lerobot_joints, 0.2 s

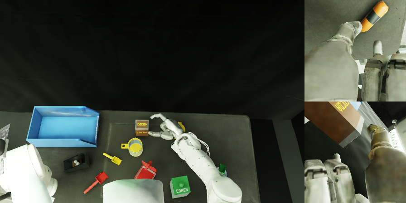R joints 62 -26 6 46 -58 -13 29, 571 -46 96, 10 94 -32, -99 13 6, 72, tips -62 -53 199, -62 -138 198, -28 -80 96, -7 -84 89, 10 -90 78. L joints 123 -25 -106 109 53 -36 -21, 208 479 55, -15 -10 -98, -52 85 -1, 36, tips -46 71 196, -44 116 196, -26 77 97, -6 78 93, 13 85 83. Camera 68 -38 1311, 47 0 -88, 1 -100 1
{"right_j1.pos": 61.8, "right_j2.pos": -26.0, "right_j3.pos": 5.9, "right_j4.pos": 45.8, "right_j5.pos": -57.9, "right_j6.pos": -13.2, "right_j7.pos": 28.8, "right_grip.pos": 75, "right_thumb_x.pos": -62.5, "right_thumb_y.pos": -53.4, "right_thumb_z.pos": 199.0, "right_index_x.pos": -62.0, "right_index_y.pos": -137.9, "right_index_z.pos": 198.3, "right_middle_x.pos": -27.6, "right_middle_y.pos": -79.7, "right_middle_z.pos": 96.4, "right_ring_x.pos": -7.1, "right_ring_y.pos": -83.6, "right_ring_z.pos": 89.1, "right_little_x.pos": 10.1, "right_little_y.pos": -90.0, "right_little_z.pos": 78.4, "left_j1.pos": 122.7, "left_j2.pos": -24.6, "left_j3.pos": -106.2, "left_j4.pos": 109.1, "left_j5.pos": 53.4, "left_j6.pos": -35.9, "left_j7.pos": -20.9, "left_grip.pos": 37, "left_thumb_x.pos": -45.6, "left_thumb_y.pos": 71.2, "left_thumb_z.pos": 195.9, "left_index_x.pos": -43.6, "left_index_y.pos": 115.9, "left_index_z.pos": 195.5, "left_middle_x.pos": -25.5, "left_middle_y.pos": 77.1, "left_middle_z.pos": 97.0, "left_ring_x.pos": -6.0, "left_ring_y.pos": 78.4, "left_ring_z.pos": 92.8, "left_little_x.pos": 12.9, "left_little_y.pos": 84.8, "left_little_z.pos": 83.2}

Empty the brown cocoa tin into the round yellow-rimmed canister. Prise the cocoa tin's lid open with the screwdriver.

{"right_j1.pos": 61.8, "right_j2.pos": -26.0, "right_j3.pos": 5.9, "right_j4.pos": 45.8, "right_j5.pos": -57.9, "right_j6.pos": -13.1, "right_j7.pos": 28.8, "right_grip.pos": 78, "right_thumb_x.pos": -62.2, "right_thumb_y.pos": -53.9, "right_thumb_z.pos": 199.1, "right_index_x.pos": -61.7, "right_index_y.pos": -137.3, "right_index_z.pos": 198.4, "right_middle_x.pos": -27.6, "right_middle_y.pos": -79.7, "right_middle_z.pos": 96.4, "right_ring_x.pos": -7.1, "right_ring_y.pos": -83.6, "right_ring_z.pos": 89.0, "right_little_x.pos": 10.1, "right_little_y.pos": -90.0, "right_little_z.pos": 78.4, "left_j1.pos": 122.7, "left_j2.pos": -25.2, "left_j3.pos": -106.2, "left_j4.pos": 109.2, "left_j5.pos": 53.9, "left_j6.pos": -36.2, "left_j7.pos": -20.4, "left_grip.pos": 39, "left_thumb_x.pos": -45.4, "left_thumb_y.pos": 71.6, "left_thumb_z.pos": 195.8, "left_index_x.pos": -43.4, "left_index_y.pos": 115.2, "left_index_z.pos": 195.3, "left_middle_x.pos": -25.5, "left_middle_y.pos": 77.1, "left_middle_z.pos": 97.0, "left_ring_x.pos": -6.1, "left_ring_y.pos": 78.5, "left_ring_z.pos": 92.8, "left_little_x.pos": 12.9, "left_little_y.pos": 84.8, "left_little_z.pos": 83.2}
